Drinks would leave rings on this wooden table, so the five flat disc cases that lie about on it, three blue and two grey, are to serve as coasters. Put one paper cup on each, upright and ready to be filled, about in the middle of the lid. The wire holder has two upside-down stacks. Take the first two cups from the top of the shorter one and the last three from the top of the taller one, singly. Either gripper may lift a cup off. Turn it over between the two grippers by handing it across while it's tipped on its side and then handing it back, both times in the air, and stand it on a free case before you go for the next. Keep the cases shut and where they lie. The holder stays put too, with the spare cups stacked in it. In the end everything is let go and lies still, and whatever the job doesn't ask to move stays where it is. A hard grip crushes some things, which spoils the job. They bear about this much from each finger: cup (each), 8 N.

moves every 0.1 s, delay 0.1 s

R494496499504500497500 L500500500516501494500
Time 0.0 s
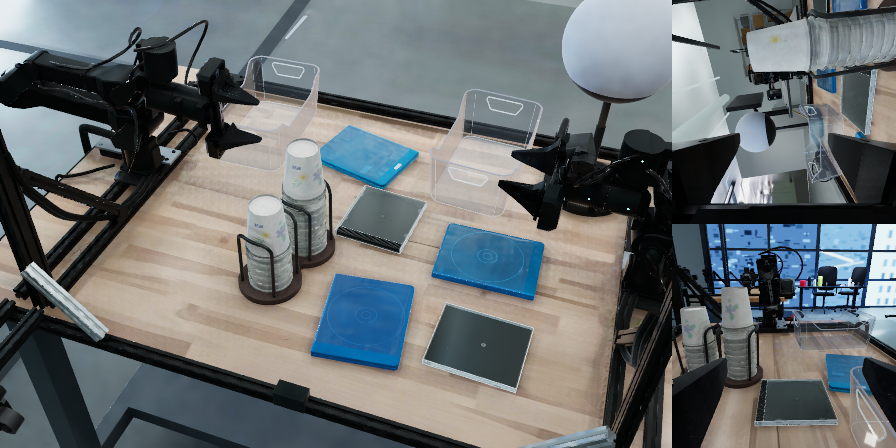C542 R567685486407501538538502593080 L469687521594507467498599514080

R489493497508499493500 L500500500532502488500
R480485496509499492500 L500501500537502487500
R473482495507499492500 L500501500534502488500
R474482495505499494500 L500500501526501491500
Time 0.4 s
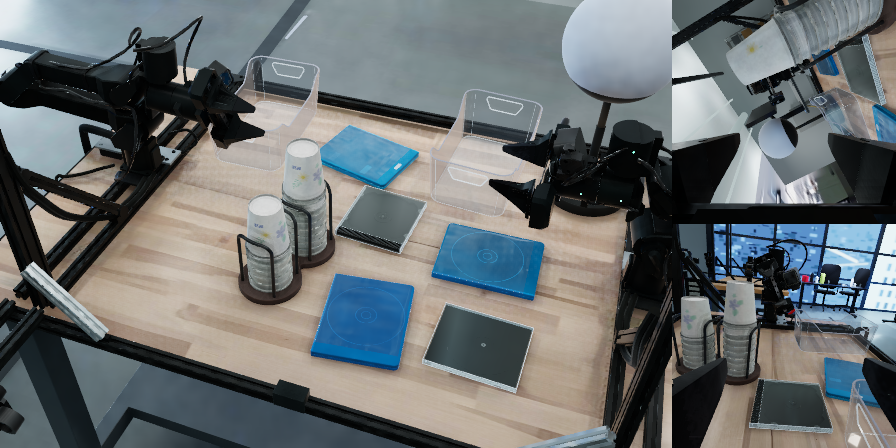C542 R562681485407506537536490593080 L468687521594507466512586550080

R475484495505499493500 L500500501525501491500
R472483494506499492500 L500500500526502491500
R472480494506499494500 L500500500526502491500
R472481494506499493500 L500500496520502495500
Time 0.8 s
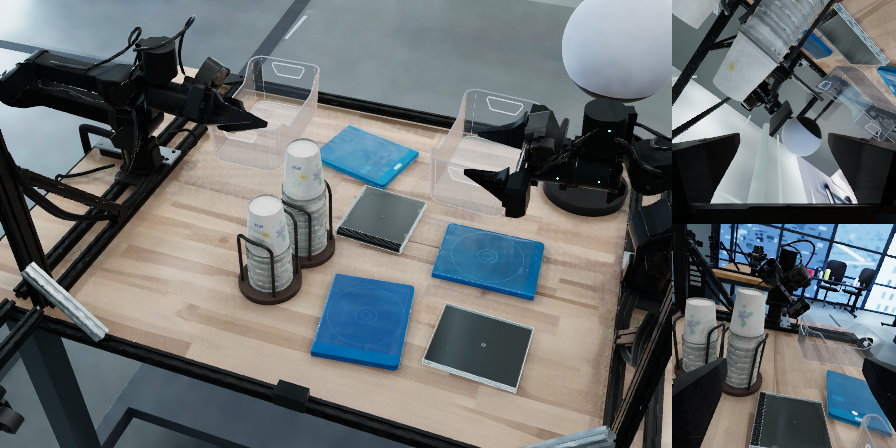C542 R551674483408512536533480592080 L469687521594507466523560577080

R471481494506498493500 L500501491514502499500
R472481494506498493500 L500500490511502501500
R472483494506498493500 L499500481511502502500
R470481493506498493500 L498501472512503503500
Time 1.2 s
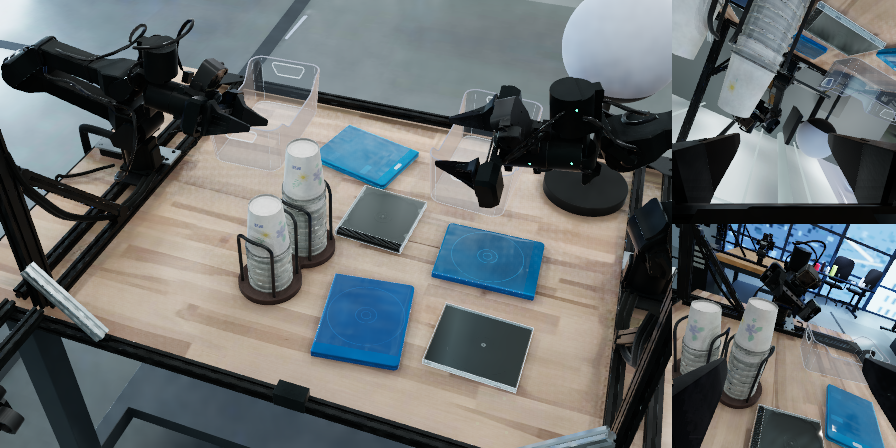C542 R540667480408519535528469591080 L468687517592513464528543586080

R472481494506498493500 L497501471511503502500
R472482494506498493500 L498501470511504502500
R471482494506497493500 L498502467512504503500
R472481495506497494500 L498500468512504503500
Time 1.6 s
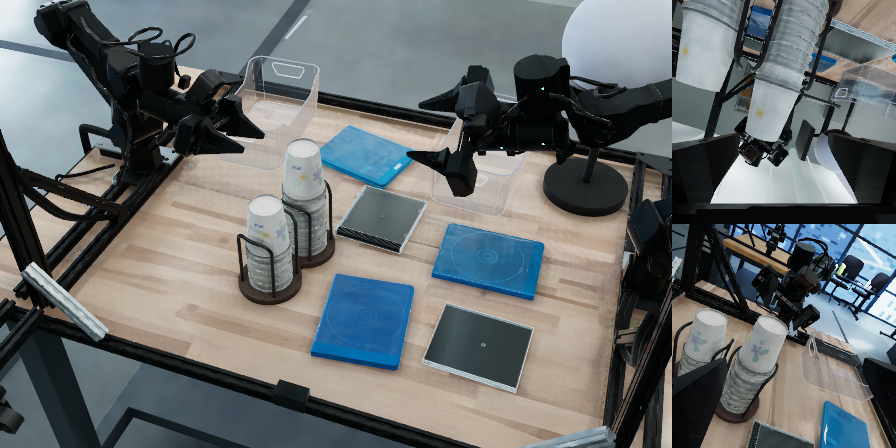C542 R528660478409525534522459589080 L467688505590522462531529590080

R472482494506497493500 L498501467512504502495
R472482493506497492500 L497501465513505502495
R475483494506497494500 L497501468512505502500
R483489496503498496500 L498501473510504502500
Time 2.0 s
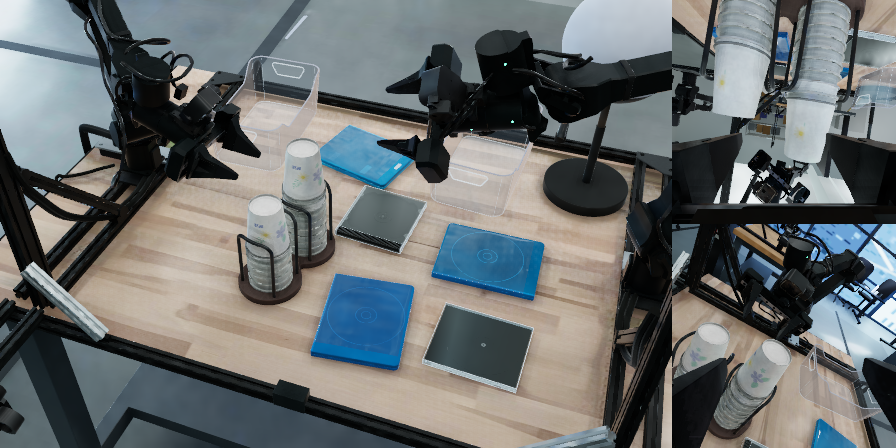C542 R517652475411531532514451586080 L466689491586533461537514592076

R490495498501499497500 L499501477508504502500
R494497498 L499500481507504502500
R495497499499500499500 L499500485506503501500
R496498499 L499501488505502501500
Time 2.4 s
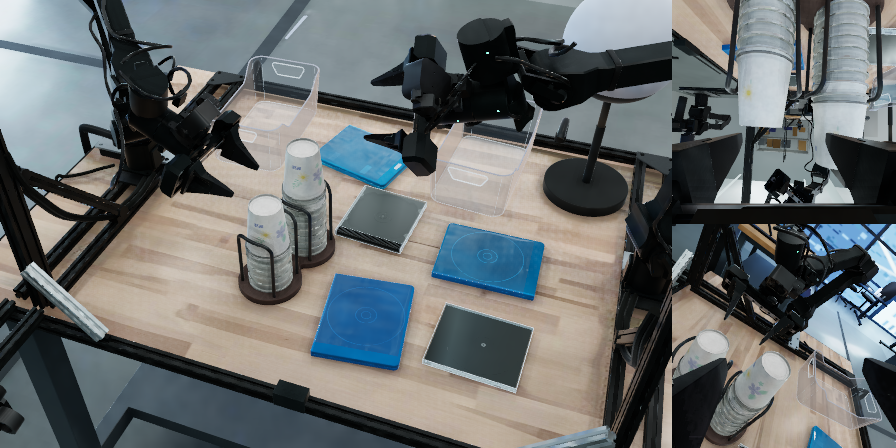C542 R513650475411533532511448585080 L466690483582540460542505591076

R497499499499500499500 L499501491504501500500
L500501493503501501500
L500500494501501502500
L500500495501501502500
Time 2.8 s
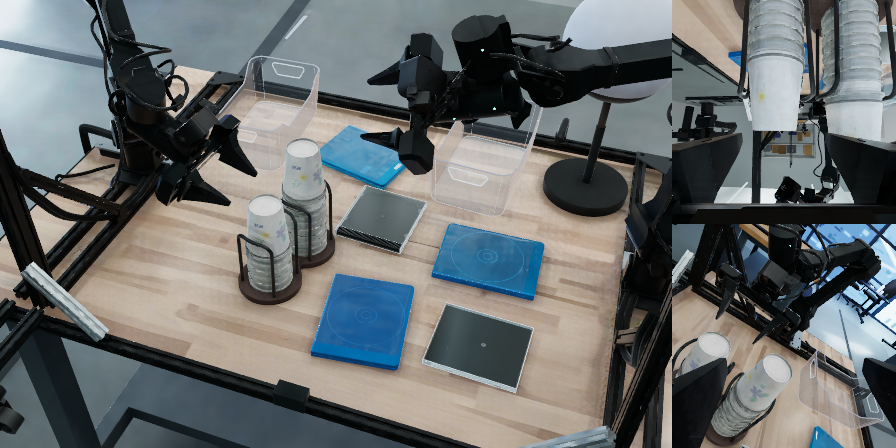C542 R512649474412534532511449585080 L465690479581543460544501590076

L500500495501500502500
L500500495501500502500
L500500495501501502500
L500501497
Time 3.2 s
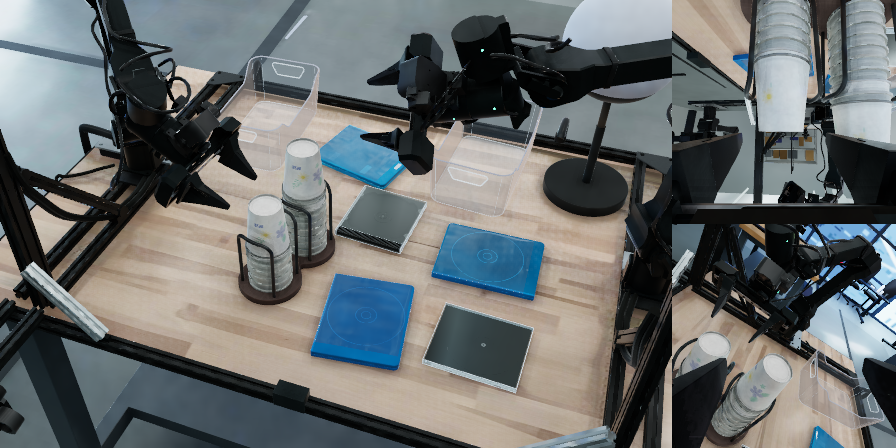C542 R512649474412535532511449585080 L465690477579546460544501590076

hold
hold
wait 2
R500500500504498498500 L505502498
R500499500507497497500 L509505495
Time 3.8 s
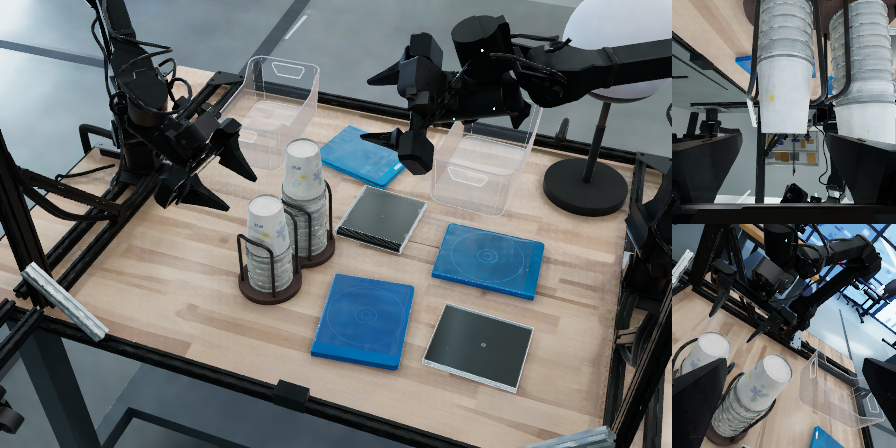C542 R512649474412535532511449585080 L465690476579547460545501589076

R500500500512496495500 L519510490500500500495
R500500500515495495500 L526515487500500500495
R500500500517494494500 L522512489500500500495
R500501500518494493500 L515509492500500500495
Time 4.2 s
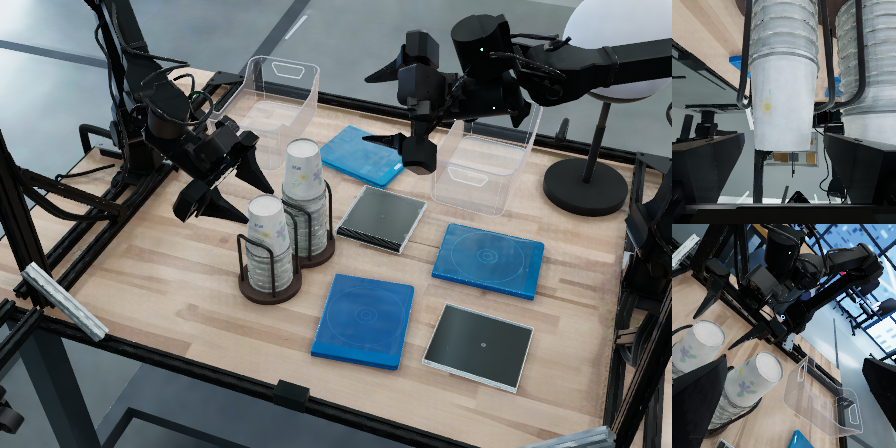C542 R512649474412535532501435576080 L473695473579547460545501589071

R500500500518494494500 L508504496500500500495
R500500501517494494500 L504502498500500500495
R500501501517494493500 L501500500500500500495
R500500501517494494500 L501500500500500500495
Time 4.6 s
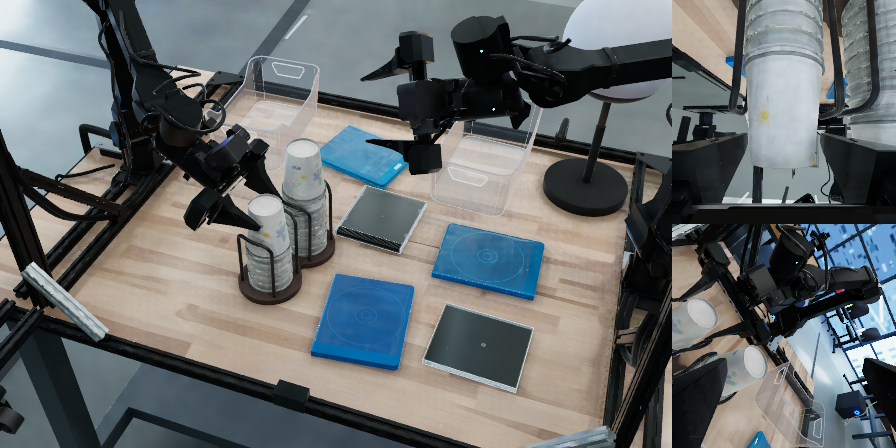C542 R512649474412535532489419558080 L476697471579547460545501589065

R500500500517494494500 L500500500500500500495
R500501500517494493500 L500500500500500500495
R501500500517494494500 L500500500500500500495
R500501500518494494500 L500500500500500500495
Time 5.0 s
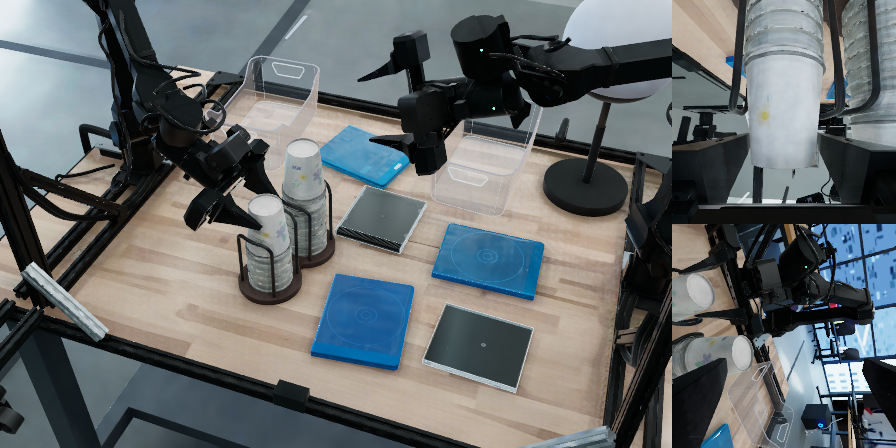C542 R512649475412535533477410536080 L476697471579547460545501589060

R500501500518494493500 L500493500500500500495
R500500500517494493500 L500486500500500500509
R500499500515495495500 L500473500
R500500500514495495500 L500466500
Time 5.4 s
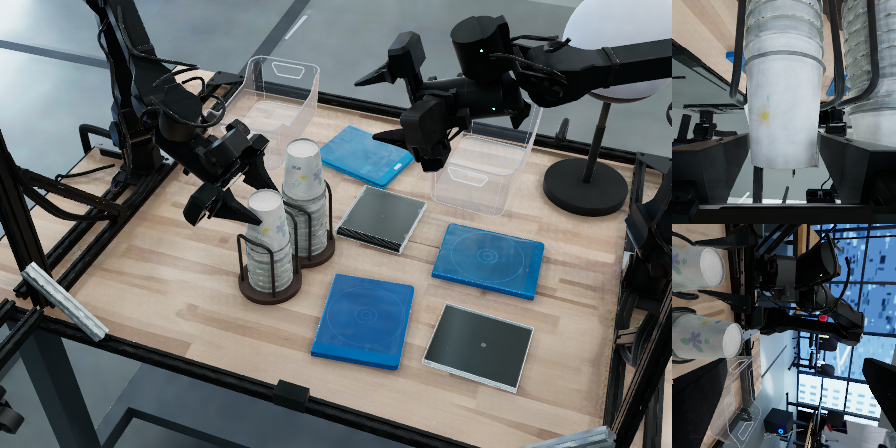C542 R512649474413536533466407512080 L476693471579547460545501589059

R500500500511496496500 L500467499
R501500500510496496500 L501468501
R501499500511496496500 L502465501
R500500500511496496500 L502464501
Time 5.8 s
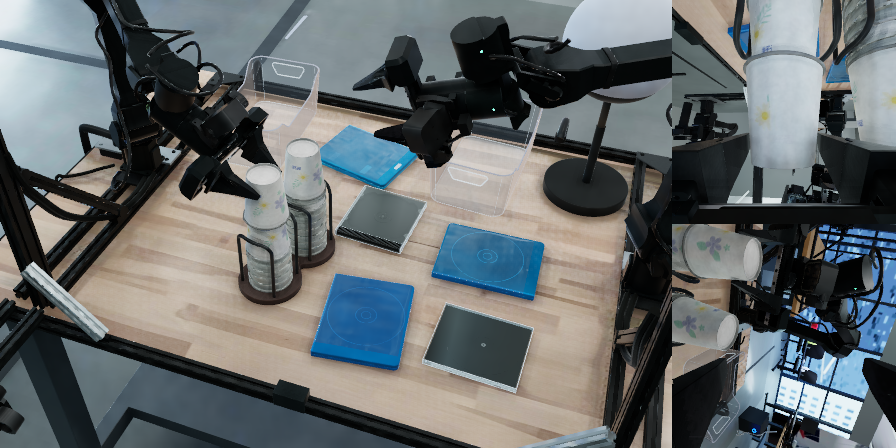C542 R512649474413535533461408495080 L477680471579547460545501589060

R500500500510497497500 L507466505496497502500
R500500500507498498500 L512467510491493504500
R500500500506498498500 L515469511489492505500
R500500500503499499500 L519475514489492505500
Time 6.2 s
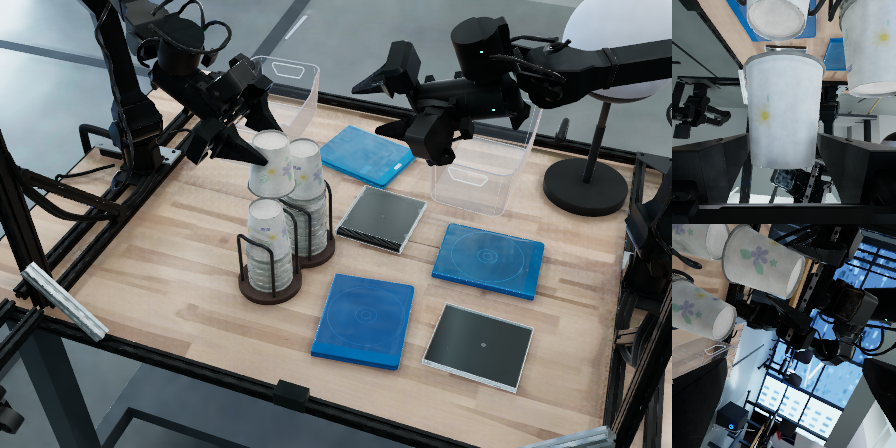C542 R511649475413535534458411482080 L481666473580547462539509592060

R500500500 L523479517490492505500
L525484518490492505500
L523486517491492504500
L519490513492494503500
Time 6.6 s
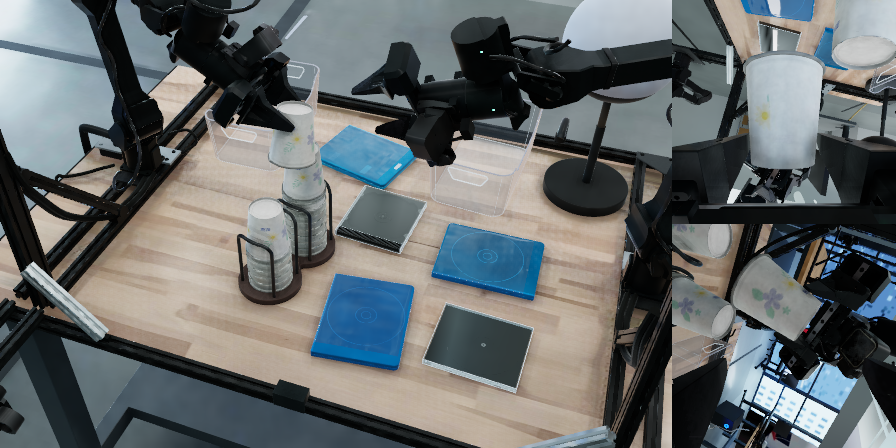C542 R511649474413535534457412480080 L489658480581547464527524593060

L515492510494495503500
L512494509495496502500
L510495507496496502500
L508496505496497501500
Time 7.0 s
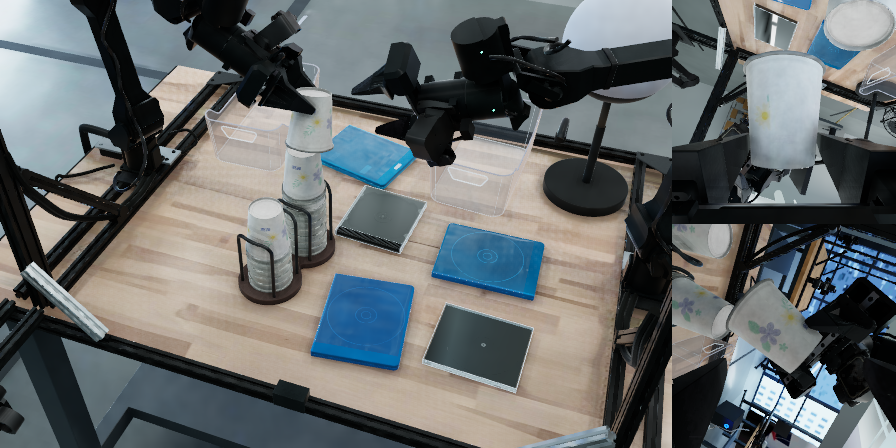C542 R511649474413535534457412480080 L495655485582547467519532593060

L506496504495497501500
L505498504495497502500
L505498503495497503500
L504498502495497502500
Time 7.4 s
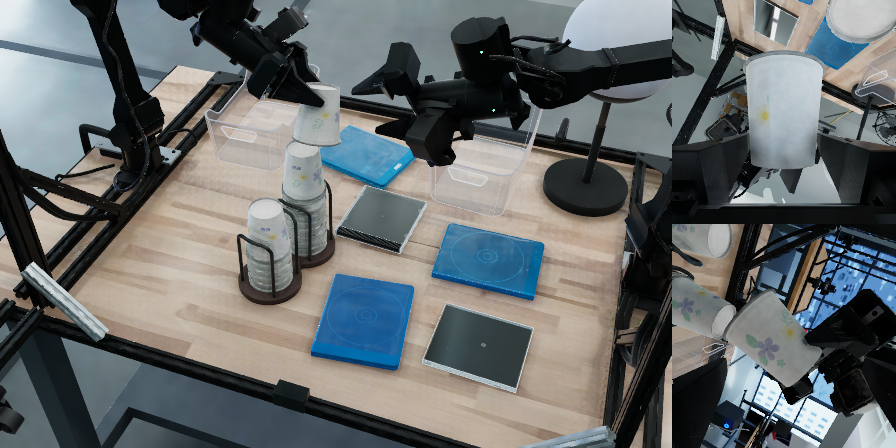C542 R511649474413535534457412480080 L498654486582547467514539591060

L503498502495496502500
L504498503495496502500
L503498502496497501500
L502499501480490507500
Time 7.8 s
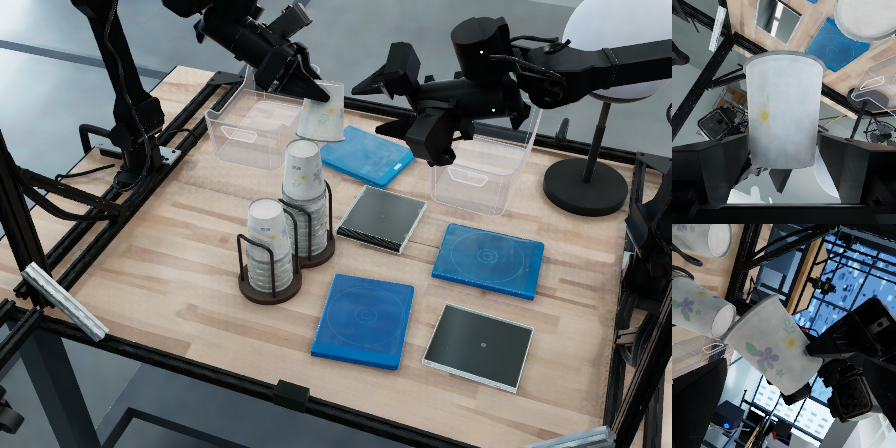C542 R511649475413535534457412480080 L499654487583547469508545589060

L500500499465482513500
L500500499456478517500
L500501499456478517500
L500501500456478517500
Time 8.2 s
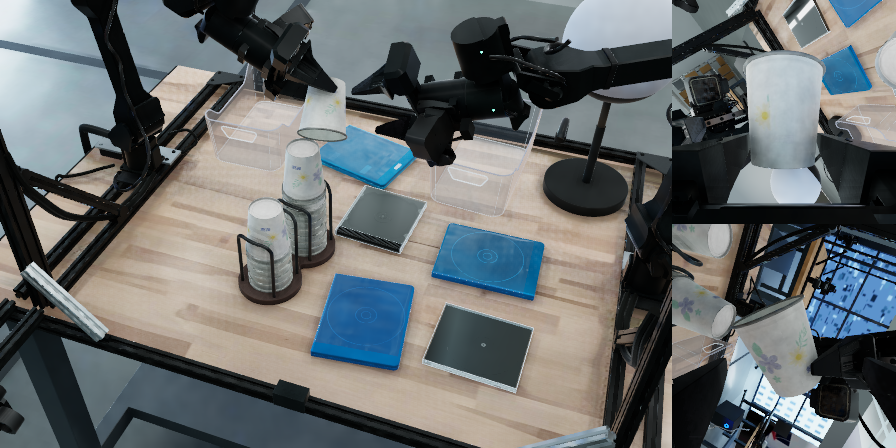C542 R511649475413535534457412480080 L500654487583546469478578559060

L499501500457478517500
L499500499474487510500
L500500499491495503500
hold
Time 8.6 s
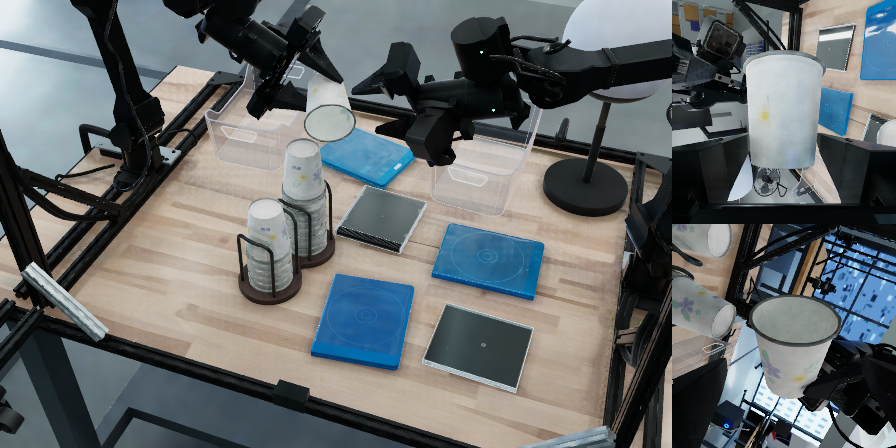C542 R511649475413535534457412480080 L499654487583546469455588510060

hold
hold
hold
R494501502
R487503504
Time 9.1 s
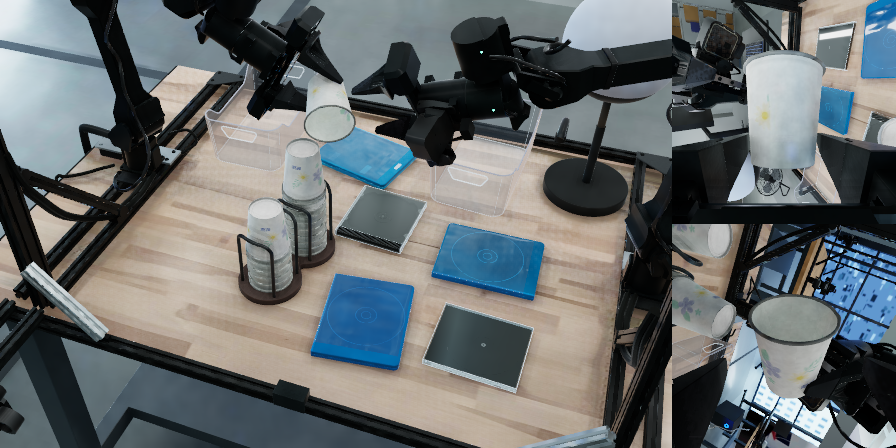C542 R511649475413535534457412480080 L500654487583546469455589511060

R477506509
R470509512501500499500
R476507509
R483505506500500499495
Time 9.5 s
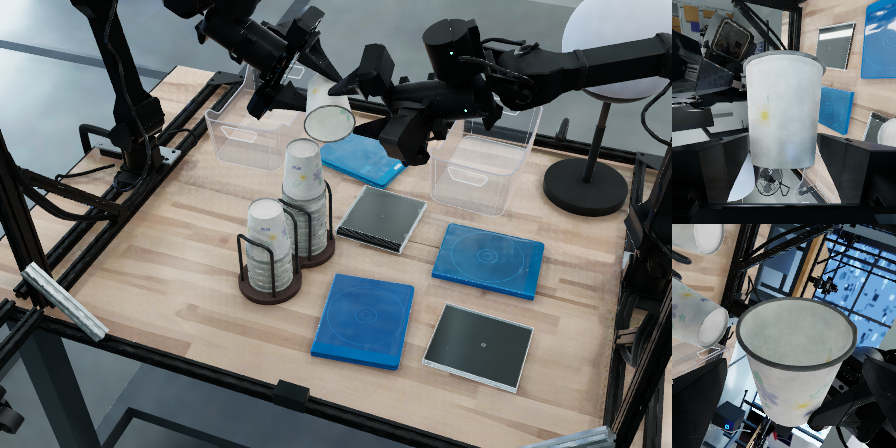C542 R502652478413535534456412480080 L499654487583546469455589511060

R485504505500500500495
R490504504500500500495
R495502502500500500495
R499501500500500500495
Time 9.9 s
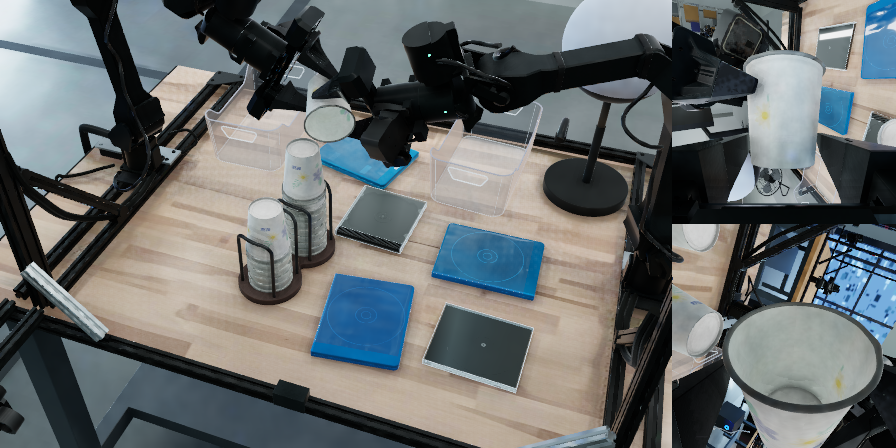C542 R497653480413536534456412480075 L500654487583546469455589511060

R500501500500500500495
R500501500500500500495
R500500500500500500495
R500500500500500500495
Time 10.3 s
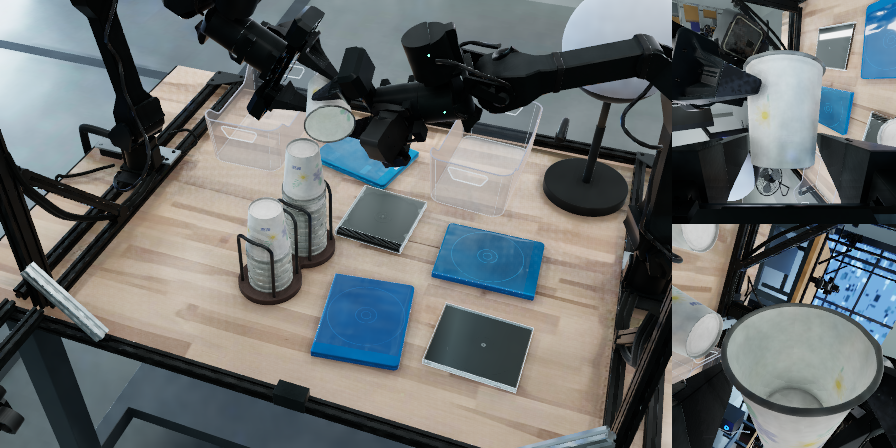C542 R497654480413536534456412480070 L500654487583546469455589511060

R500500500500500500495
R499500500500500500509
hold
L498499500500500500515
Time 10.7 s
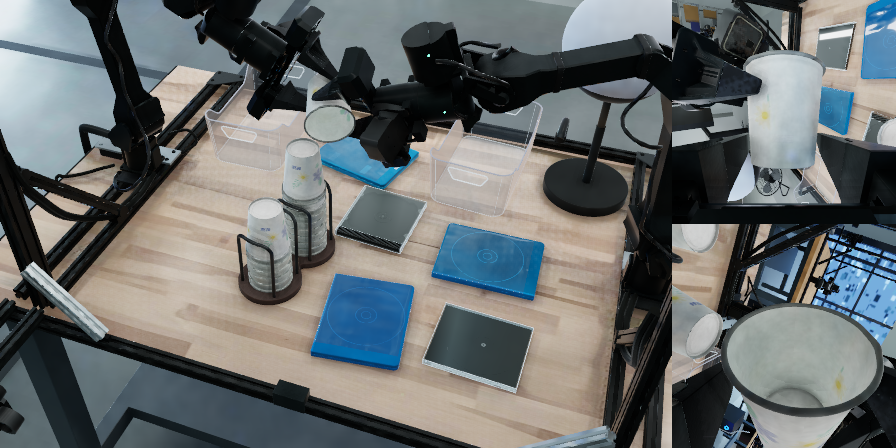C542 R497654480413536534456412480070 L499654487583546469455589511060

L498499501500500500515
L488493505500500500510
L479488508
L470491508507504500500
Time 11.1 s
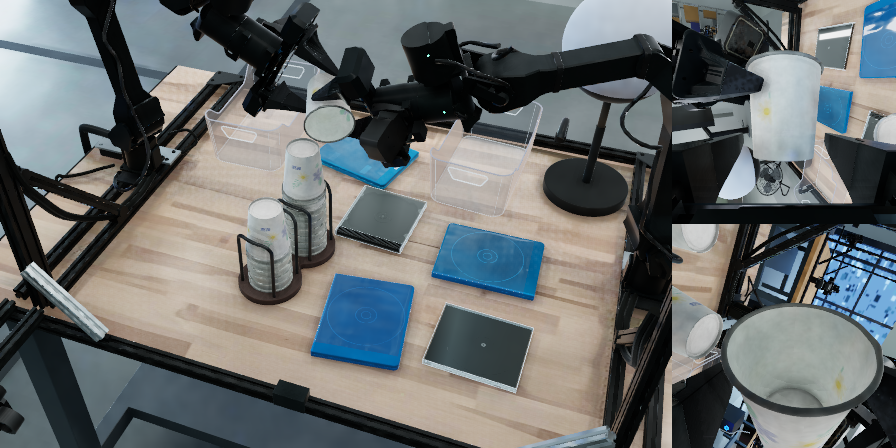C542 R497654480413536534456412480070 L496652488583546469455589511073

L466497505515507499500
L476500503512506499500
R501499500482506507500 L484512495511505503500
R501500500463513513500 L487524487513506508500
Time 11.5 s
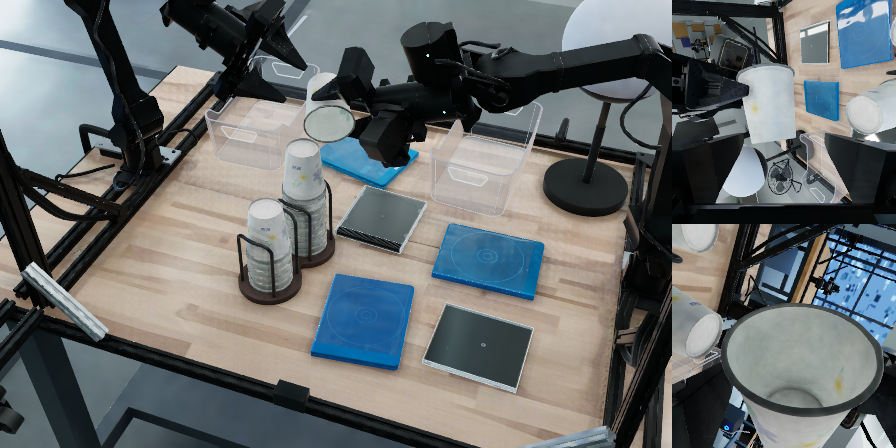C542 R497654480413536534457411483070 L486651489581550470457586527074

R500500500469511511500 L489520489510505506500
R500499499469511512500 L494512494511506504500
R500500499461514515500 L496511494514509503500
R500500500450518518500 L497508496524518497500
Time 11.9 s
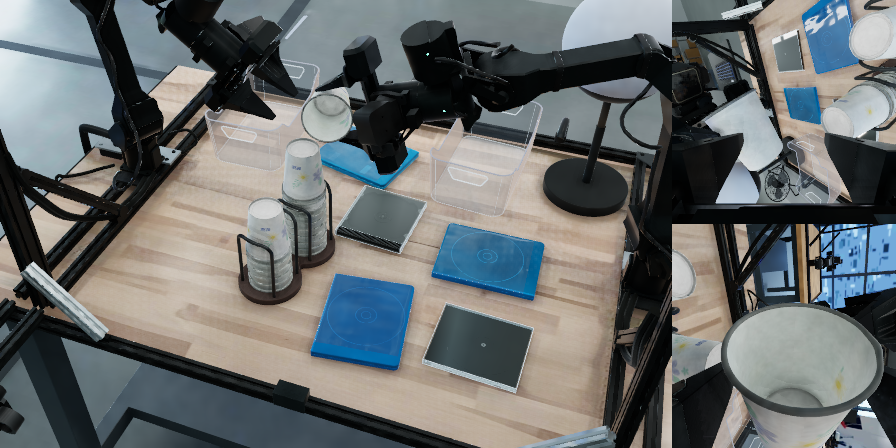C542 R497654480413536533474409532070 L482658486574561472453577544074

R500500500450518518500 L499503499530524490500
R500500500451517518500 L500499500533528487500
R500501500451517518500 L500499500533528487500
R500501500451517518500 L500500500533528487500
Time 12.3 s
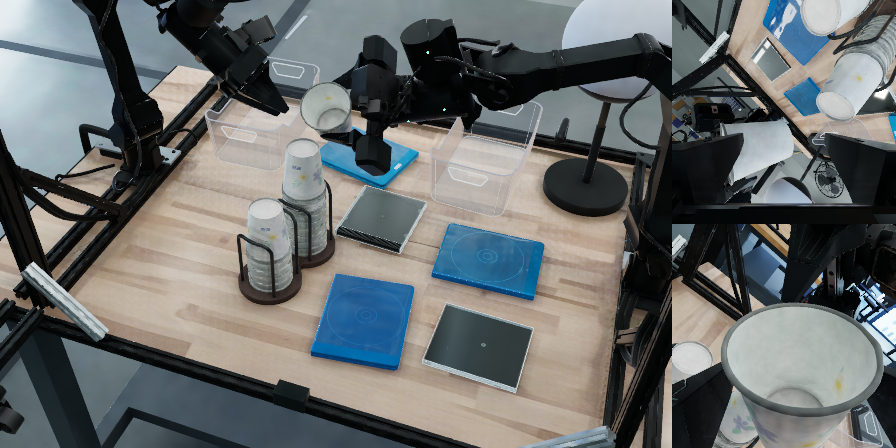C542 R497654480412536532510449586070 L481659486572564473483555582074

R500501500451518518500 L500500500533528488500
R500500499471511511500 L500501500533528488500
R500499500490504504500 L500500500533528487500
L508502496520517492500
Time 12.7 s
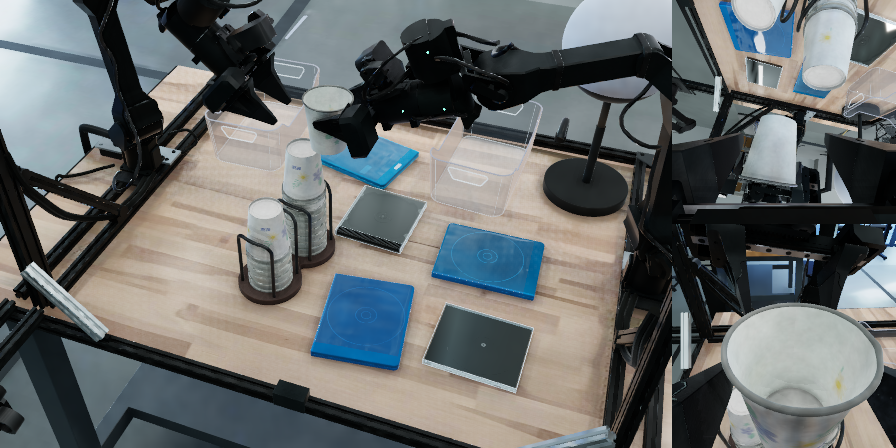C542 R497654479412535531534502594070 L481659486571565473525513596074

L516504493506505497500
L526506490
L531507487
L532507487
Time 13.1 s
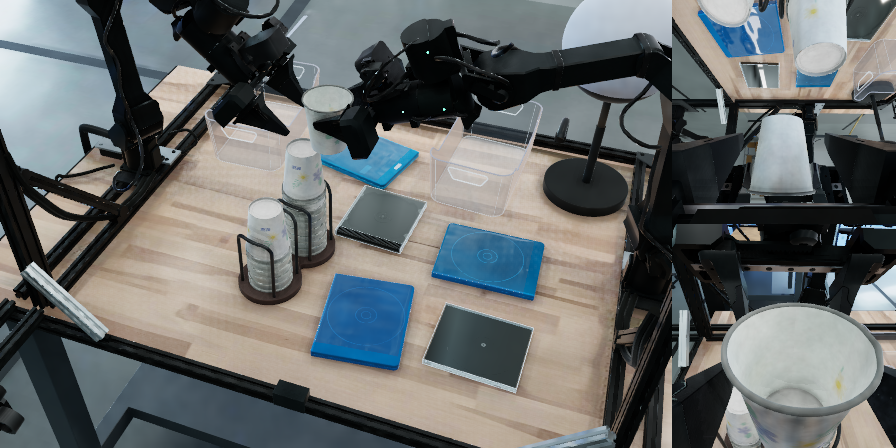C542 R497654479412535531534501594070 L489661483571565473534501594074

L526506489501501500495
L522504492500501500495
L513502495500500500495
L506501498500500500495
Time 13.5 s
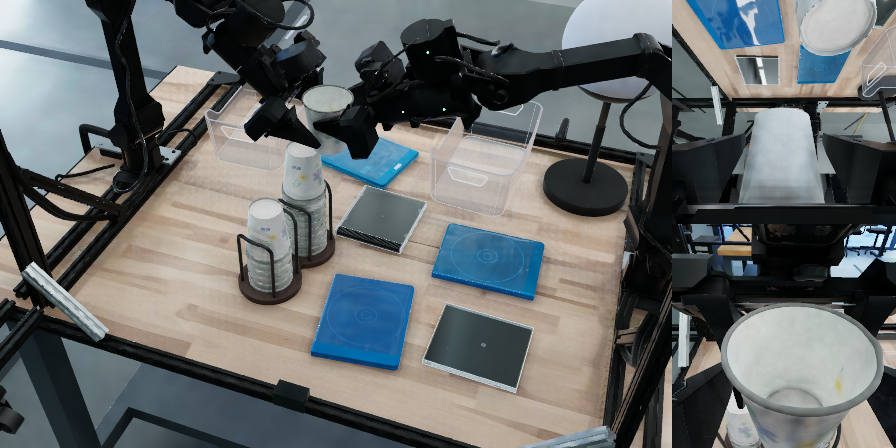C542 R497654479412535531534501594070 L499664479571565473535501594070

L501501499500500500495
L500501500500500500495
L500500499500500500495
L500500500501500500495
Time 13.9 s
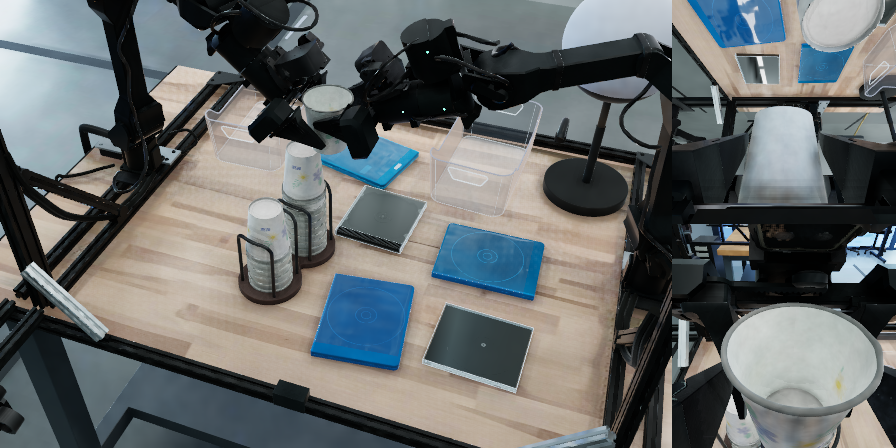C542 R497654480412535531534501594070 L500664479571565472535501594064

L500499500500500500495
L500500500500500500495
L500500500500500500495
L500500500500500500509
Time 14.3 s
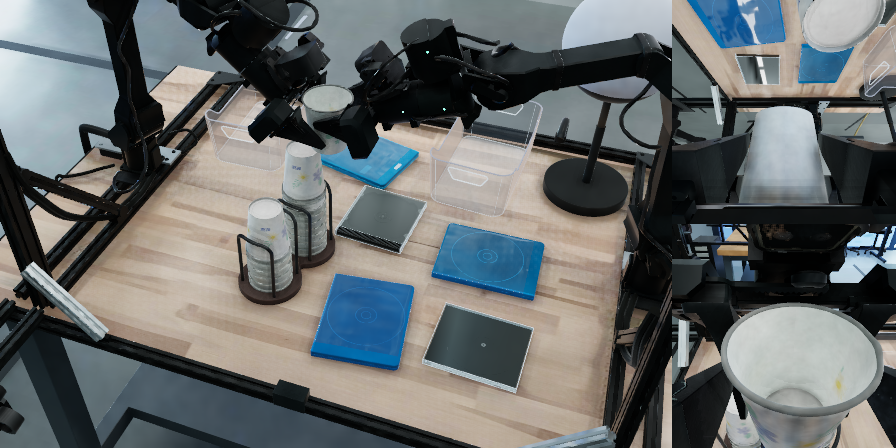C542 R497654480412535531534501594070 L500664479571565473535501594062

R501499500500500500514
R502499499500500500510
R510492497500500500507
R517487494
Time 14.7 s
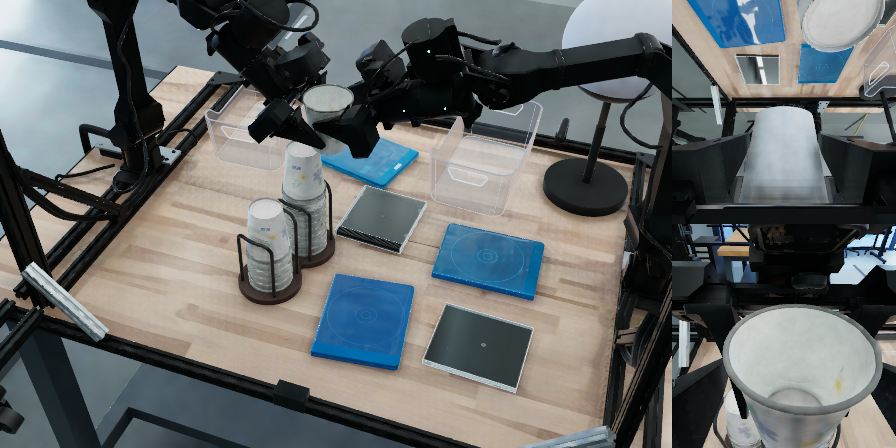C542 R498653479412535531534501594078 L500664479571565473535501594062

R523481492 L502503507
R526479491 L503506514
R519485493 L506510525
R511490496 L506512530
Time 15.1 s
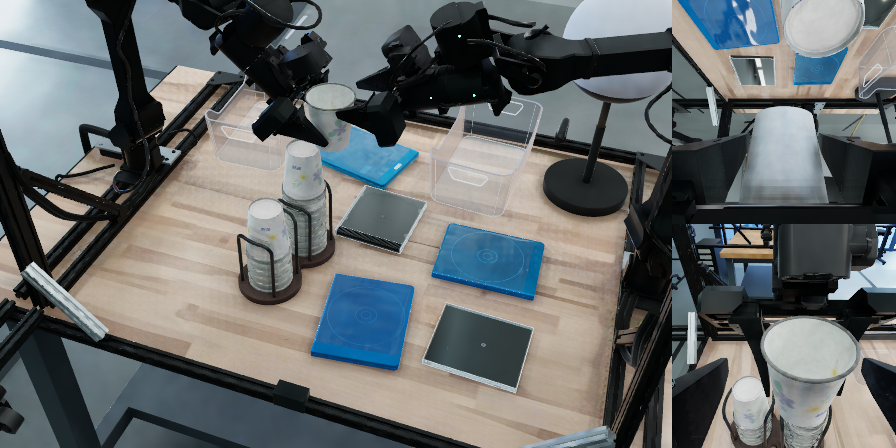C542 R506646476411535531533501594079 L501666483571565473535501594062

R506495498 L507513532
R504497499 L507513532
R502499500 L507514533
L507514534500499500500
